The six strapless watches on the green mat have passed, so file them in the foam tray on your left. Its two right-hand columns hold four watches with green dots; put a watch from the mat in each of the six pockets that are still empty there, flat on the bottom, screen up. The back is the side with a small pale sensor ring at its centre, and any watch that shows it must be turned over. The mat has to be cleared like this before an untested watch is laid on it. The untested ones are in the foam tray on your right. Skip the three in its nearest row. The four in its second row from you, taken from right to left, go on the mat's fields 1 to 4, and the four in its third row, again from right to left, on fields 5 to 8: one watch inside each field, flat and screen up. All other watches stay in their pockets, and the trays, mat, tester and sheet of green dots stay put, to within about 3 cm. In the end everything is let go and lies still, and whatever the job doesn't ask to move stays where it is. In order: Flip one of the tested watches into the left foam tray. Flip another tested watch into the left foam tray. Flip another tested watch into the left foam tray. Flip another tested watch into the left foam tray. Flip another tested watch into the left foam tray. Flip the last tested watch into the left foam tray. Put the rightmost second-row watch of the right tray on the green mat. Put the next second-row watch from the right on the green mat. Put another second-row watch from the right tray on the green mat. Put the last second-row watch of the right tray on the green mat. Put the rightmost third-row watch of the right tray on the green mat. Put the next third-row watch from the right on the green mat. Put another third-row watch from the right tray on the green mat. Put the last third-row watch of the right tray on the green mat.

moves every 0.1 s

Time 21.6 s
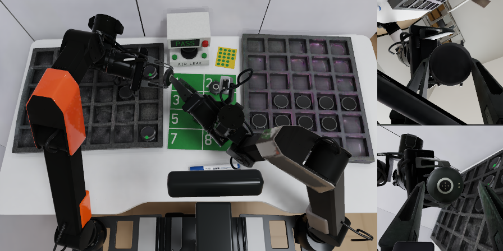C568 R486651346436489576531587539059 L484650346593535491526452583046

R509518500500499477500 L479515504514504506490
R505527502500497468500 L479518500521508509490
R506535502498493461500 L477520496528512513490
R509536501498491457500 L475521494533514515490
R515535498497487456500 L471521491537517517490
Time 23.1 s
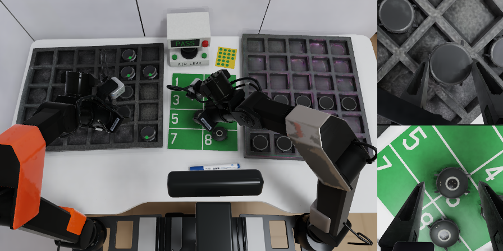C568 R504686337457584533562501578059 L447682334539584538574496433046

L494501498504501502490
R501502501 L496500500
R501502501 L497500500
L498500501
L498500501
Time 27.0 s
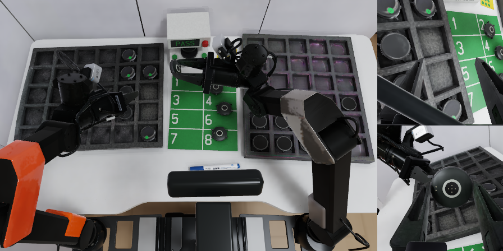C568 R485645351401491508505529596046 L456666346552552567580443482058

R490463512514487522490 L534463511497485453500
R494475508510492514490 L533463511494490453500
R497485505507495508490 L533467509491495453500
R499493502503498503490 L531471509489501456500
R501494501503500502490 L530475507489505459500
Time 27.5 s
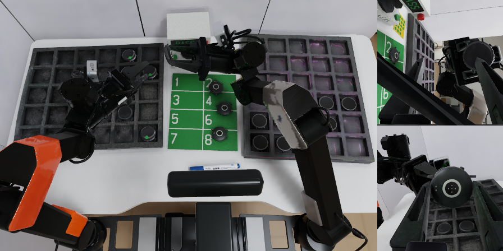C568 R482637354404473495490519598046 L469647351567511573517401499058

R501496500 L524481507489506466500
R501497500 L522486505490508471500
R501498500 L516491504493507481500
R501498500 L512496503496506489500
R501498500 L506499502498503494500
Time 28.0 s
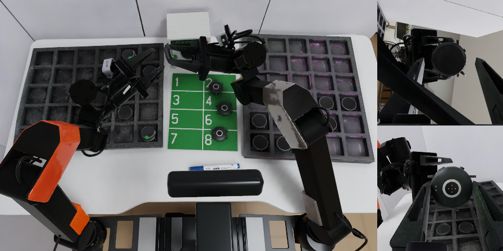C568 R482637354404473495490518598046 L477638353574487566471405513058

L503501501
L502502501
hold
hold
hold
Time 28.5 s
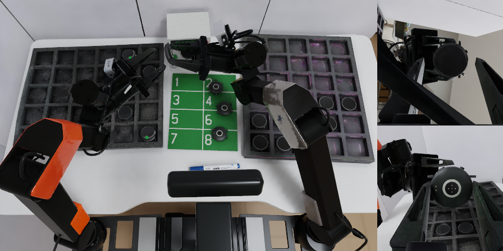C568 R482636354404472495490518598046 L478638354574486565470406514058

hold
L503498501
L506497501
L511496501
L515496501
L514496501
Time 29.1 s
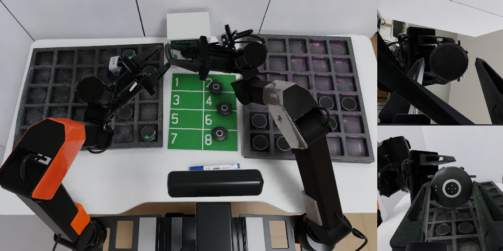C568 R482636354404472495490518598046 L482636354574485565469406514058

L512497501
L508499501
L505500500
hold
hold
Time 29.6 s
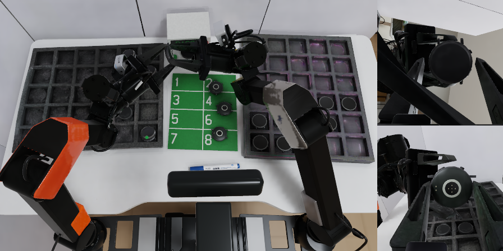C568 R482636354404472495490518598046 L485636355575485565469406514058

L500500500499500501475
L500500500499500501475
L500500500500500500486
L500500500500500500488
L500500500500500500488
L500500500500500500488
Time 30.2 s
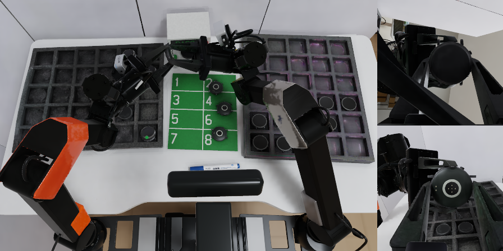C568 R483637354404472495490518598046 L485636355575486565470406515046

R499500500500500500515
R500500500500500500515
R506498501500500500510 L495501499
R511497501 L489503499
R516499503499502498500 L483507497501498504490
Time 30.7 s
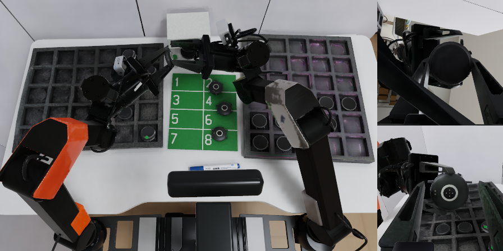C568 R484636354404472495490517598059 L484637354576487564471406515046

R518504505498503496500 L478509496503496508490
R517516508496507490500 L477513491507494517490
R515526510494511486500 L478517488510493525490
R517535510492513480500 L475521481511494533490
R520541510491514476500 L472523476512495539490
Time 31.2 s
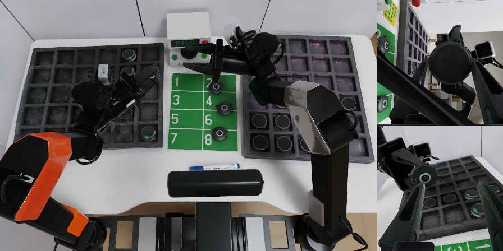C568 R492647359401496512511522597059 L474650348570512570516401500046

R524546510490515471500 L468525471513500544490
R526549508491515467500 L467526468513505548490
R527549506491512465500 L465528467511511548490
R528547504491510464500 L466529466508516548490
R528543503492507466500 L467526468506520543490
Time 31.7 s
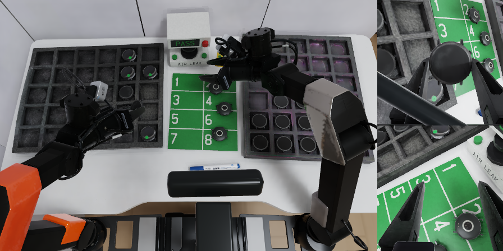C568 R505670363418549530543516589059 L461668333555553564580446476046

R525541500492504467500 L469526469504524540490
R521538499492502472500 L471524472501524533490
R516531497493500477500 L474523475499523528490
R511520498495500485500 L480517482498518520490
R505512499497500491500 L484513486498513515490
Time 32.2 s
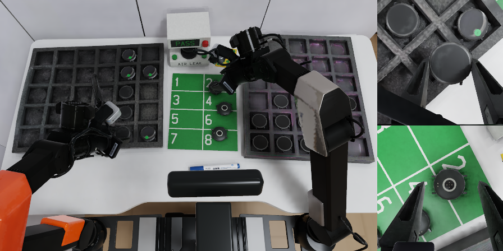C568 R517686363451583527551502586059 L448681317540581543576496436046

R501505499499499496500 L490507494499507508490
R499503499 L496502498
R500502499 L498500501
R500503499 L499500502
R500503499 L499500502
R500503499
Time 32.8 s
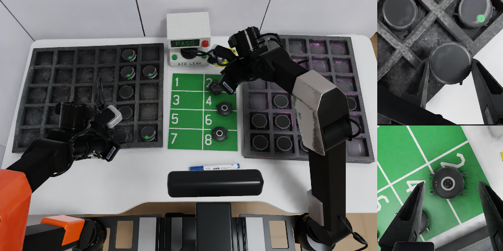C568 R517686363452584527551501586059 L447682316537584540574499433046

R500502499
hold
hold
hold
R499505499 L500503504
R498509499 L501507509
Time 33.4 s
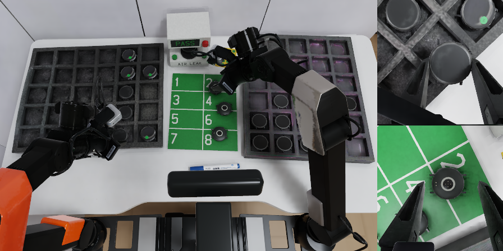C568 R517687363452584527550501586059 L446682318537583541574500433046

R498516499 L501514512
R499521499 L502519512
R500522498 L501519506
R500519498 L500517501
R500511499 L500511499
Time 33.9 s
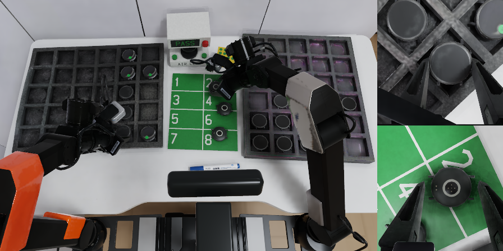C568 R516695363452584526550501586059 L447689322537583541574500433046

R500505500 L500506499
L500502499
hold
R500501500499500500475
R500501500499500500475
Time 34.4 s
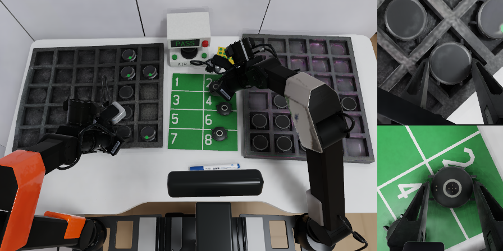C568 R516696363453584526550501586049 L447689322537583541574500433046

R501502500500501500486
R501501500500501500489
R500500500500500500489
R500500500500500500489
hold
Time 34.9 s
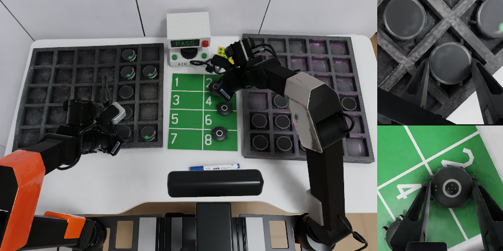C568 R516696363452584527550501586046 L447690322537583541574499433046

R501494499 L500500500500500500514
R500486500 L500500500500499500505
R499477500500500501490 L498494497
R496468503502500504490 L495489496
R488464504505500512490 L493480495501498499500
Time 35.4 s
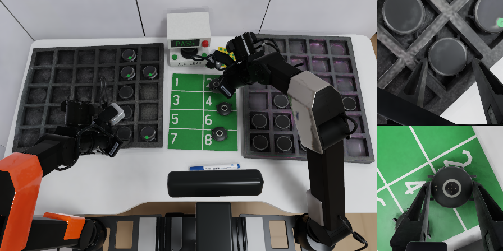C568 R516691363452584525550503586046 L446689320537584540574499433051

R482464504506501518490 L493474496501496497500
R477463502507500525490 L500474505503489491500
R474462500508498529490 L507476514504482486500
R472458499509495533490 L516476521503478479500
R471454498508493536490 L523475524502475473500
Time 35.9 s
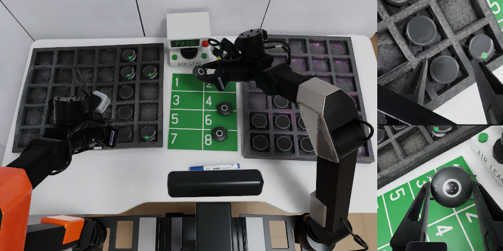C568 R500670363415545528540520589046 L448676326543573554589478459051

R472453495508491535490 L529472528501475466509
R473453493509489534490 L532470529500476461509
R474456491509487531490 L534469530497479456505
R473462488508486528490 L535471529494483453500
R477469489508487523490 L535473528491489451500
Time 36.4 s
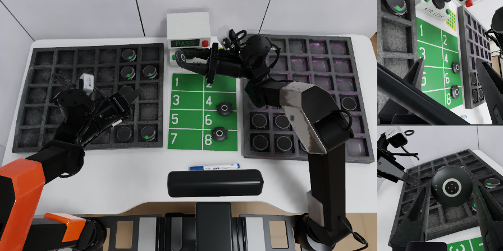C568 R488648359401491511508526596046 L462657342558533574554416495059

R481472490508488519490 L535475527490494451500
R488479493506492513490 L531479525488499456500
R492485495505496508490 L530484522488503460500
R496491497503498504490 L525487520489505466500
R499494497503499502490 L522490516491507472500
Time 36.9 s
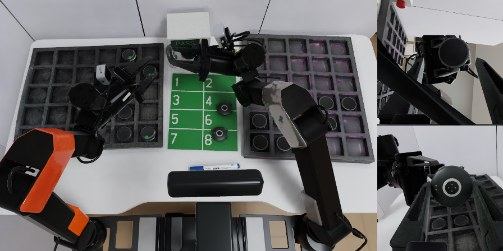C568 R483641356403474500495521598046 L474643353569495572481402512059

R500496498 L515496512493505483500
R500497499 L511500507496503491500
R500497499 L507501503498502496500
R500497499 L504501501
R500497499 L503501500
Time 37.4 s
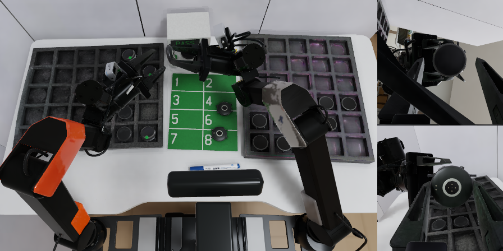C568 R483641356403474500494520598046 L477643356571490570470406517059

R500498499 L502500500
L502500499
L502500499
L502500499
hold
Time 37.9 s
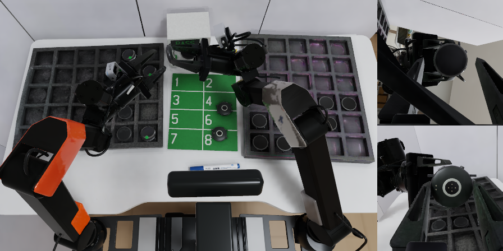C568 R483640356404474500494520598046 L477643356571490570470406517059

hold
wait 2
L503499501
L506497502
L512495503
L516494502500500499500
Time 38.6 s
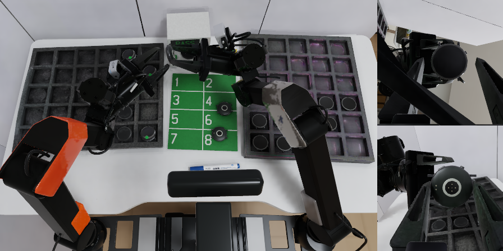C568 R483640356404474500494520598046 L480641357571489570469406517059

L516495501
L514497500
L508498500
L504499500
hold
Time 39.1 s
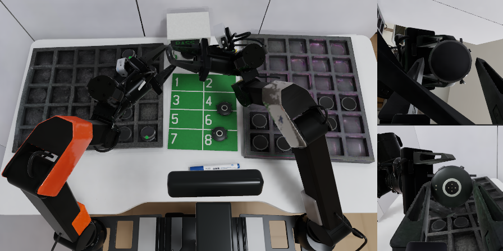C568 R483640356404474500494520598046 L485640357571489569468407517059

hold
L501500500500500500474
L501500500500500500474
L501500500500500501486
L500500500500500500488
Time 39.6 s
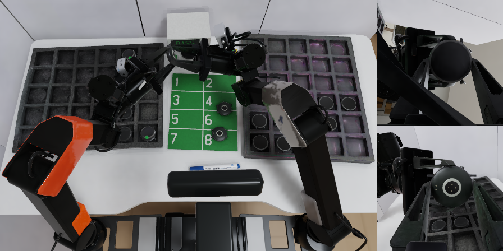C568 R483640356404474500494520598046 L485640357571489569468407517046

L500500500500500500488
L500500500500500500488
R500500499500500500515
R500500500500500500515
R505498500500500500511 L495502499
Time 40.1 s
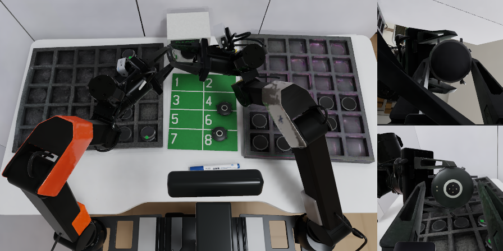C568 R483640356404473499494520598059 L485640357571489569469407518046

R512496501 L489503499
R516499500496503498500 L484506502501499504490
R519502500492506497500 L481509507503497509490
R516512494483512493500 L483513514507495518490
R513522490477516489500 L486516519510495525490
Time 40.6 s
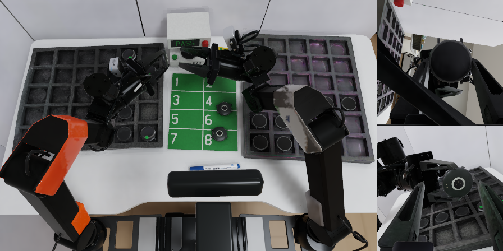C568 R489643355403482514507535593060 L480647359571500571488401512046

R514533480470521483500 L487520525512497533490
R515539474467525478500 L486524529513498539490
R520545465467527473500 L483528532513502544490
R523547462468529470500 L482532532512506547490
R526548459471529467500 L480533533510511547490
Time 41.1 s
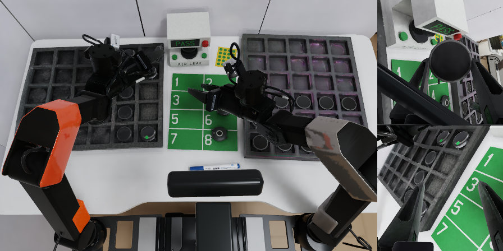C568 R500666343428542555568557545060 L474661372562536570562423485046

R528545458475527464500 L480535532509515547490
R527537461481524465500 L480535530507519543490
R527532464486521466500 L481537528504522540490
R523527471490516471500 L482534525502523534490
R519524476492511474500 L484532522500522529490
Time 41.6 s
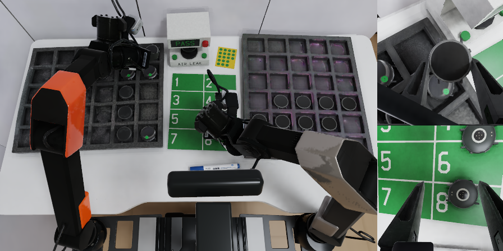C568 R515683326489582556599513499060 L466675383548569555583485446046

R512514486496507483500 L486528517498517521490
R506508493498503491500 L489524514498514515490
R503503498499502496500 L492517509498508508490
R502501500 L494511506498501502490
L496506503
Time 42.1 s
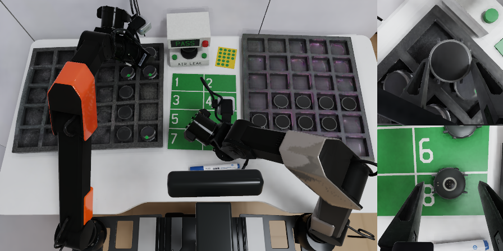C568 R518686323502585553600501494060 L463683386543579544574498432046

L497500502
L497498502
L497498502
L497499501
hold
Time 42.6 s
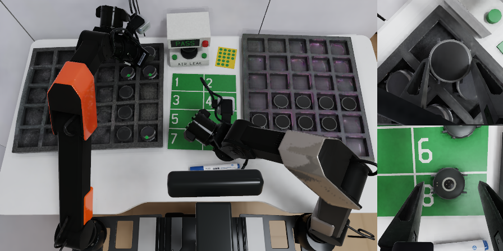C568 R518686323503585553600501494060 L462682387542579545574499433046

hold
hold
hold
R500504500 L501503504
R499509499 L502506508
R499516499 L503513512
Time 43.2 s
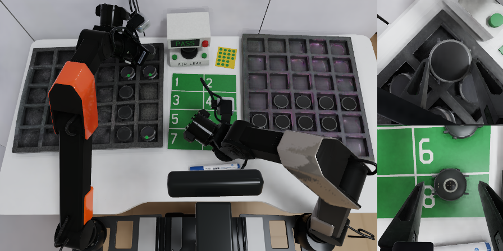C568 R517688324502584554600501494060 L462682389543578546574500433046

R500522499 L503522514
R500522499 L502524509
R501519499 L501522504
R501511499 L500514500
R501505499 L500506500
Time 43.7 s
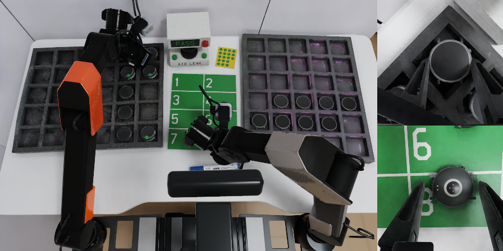C568 R517696323503584553600501494060 L463690392542579545574498433046

hold
hold
R500501500500500501474
R500501500500500501474
R500501499500500500485
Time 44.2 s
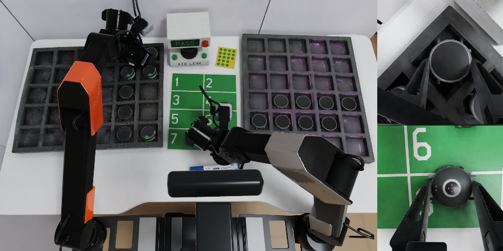C568 R517696323502584554600501494046 L463690392542579545574499433046

R501501500500500500489
R501501500500500500489
R500500500500500500489
hold
hold
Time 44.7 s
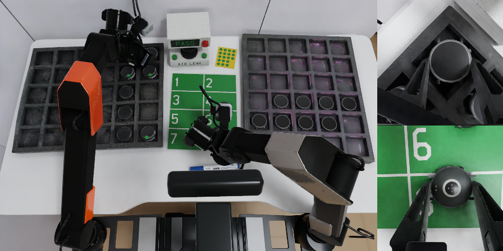C568 R517696323502584554600502494046 L463690392542579545574499433046

R500494500 L500500500501500501514
R500487500 L500500500501500501505
R499478501501499502490 L498494497
R495469504502499504490 L496489494
R487467510505497511490 L493480491500499498500
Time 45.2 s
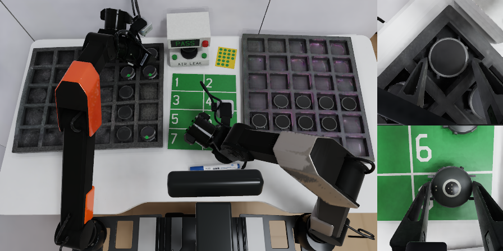C568 R517689324500584554600503495046 L462688391542579545574499433051

R480471516507494517490 L491475490499497496500
R475470524511492524490 L495473489497491488500
R473469527514491528490 L501475488495486481500
R470463531518488531490 L506475483491482474500
R469459532520486533490 L510471480488480468500
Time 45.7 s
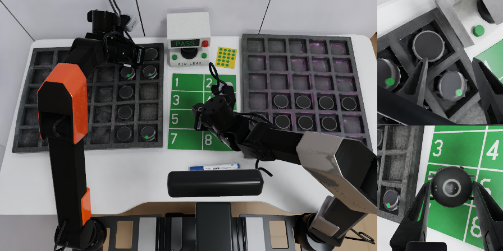C568 R500674336453560565586546520046 L464679384557568547581464454051

R471456533523486532490 L512466475484480463509
R474456533525486531490 L512463472480481461509
R476460530525486528490 L512462470475485461505
R479465527525488524490 L512462469472489460500
R483469522523490520490 L512465469470493464500
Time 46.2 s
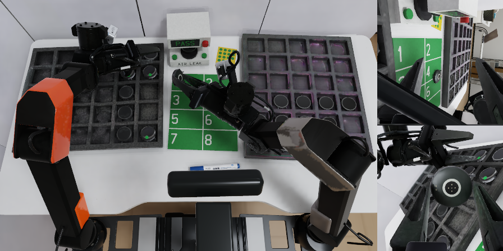C568 R487653348421505561549565558046 L471663372581540543544410502059

R486473519520492516490 L511468467469497467500
R492480513514495511490 L510470470470501472500
R495486509509497507490 L509474471472504477500
R498492504504499503490 L508479477477504483500
R500493502503500502490 L507484480481505488500
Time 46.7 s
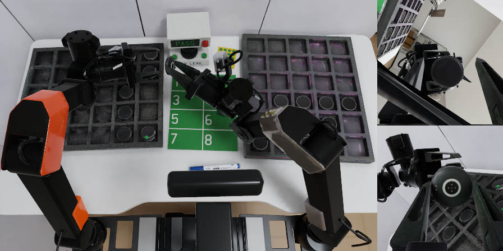C568 R482647353417481552532559574046 L477649358595515526497417556059

R501494501 L505489487488504493500
R501495501 L504494492495503497500
R501496501 L503497496
R501495500 L502499497
R501496500 L502500498
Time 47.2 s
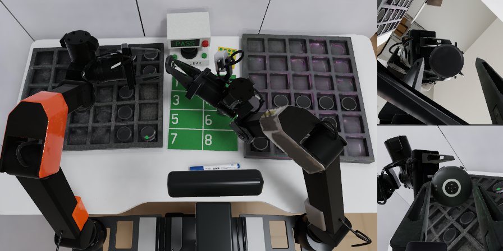C568 R483646353417479552532559575046 L477647355597512522495422563059

L502500499
L502500499
L502500498
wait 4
L503499499
L506499498500499499500
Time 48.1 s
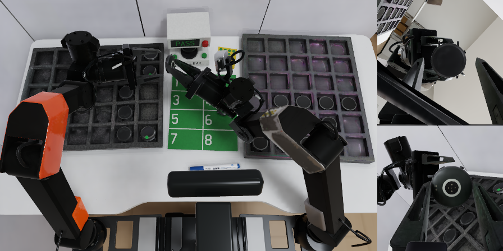C568 R483645353417479552532558575046 L478647355597512521495423563059

L511498496
L514497495
L513496495
L512496496
L507497498
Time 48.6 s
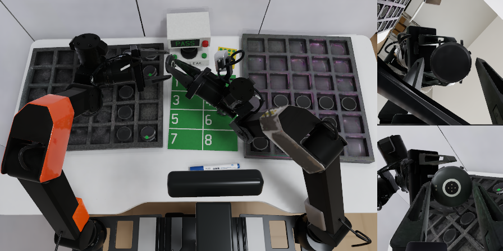C568 R483645353417479552532558575046 L483646353597511522494423563059

L504499498
hold
hold
L500500501500500500474
L500500501500500500474
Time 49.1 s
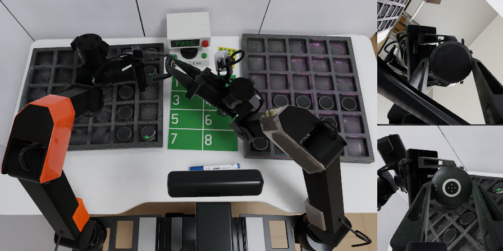C568 R483646353417479552532558575046 L485645353597511522494422563047

L500500500499500500486
L500500500499500500488
L500500500500500500488
L500500500500500500488
R500500500500500500515 L501500500
R500500500500500500515
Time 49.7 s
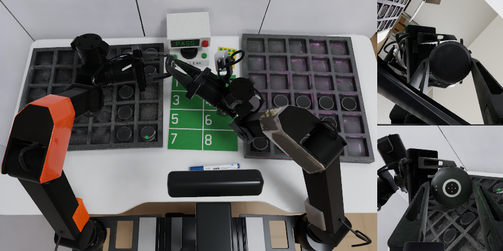C568 R483646353417479552532558575049 L485645353597511522494422563046

R505499499500500500511 L495502501
R511498497 L489503503
R517501496497502497500 L485506505503498502490
R519506496494504494500 L482509507507496504490
R520520496488507487500 L484514506514495509490
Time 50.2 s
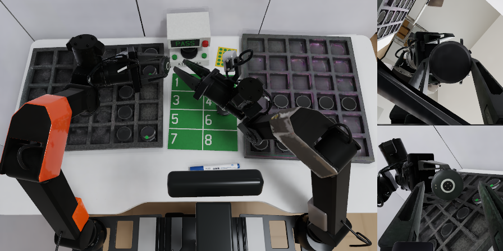C568 R489646352418486556538560571060 L480648354596513524497417556046

R521531497483510481500 L487517505521494514490
R526540495479512474500 L487519502526495520490
R530543492477513471500 L487521501530496525490
R533545489477513468500 L486524499531501531490
R534544487478513466500 L485527498532505536490
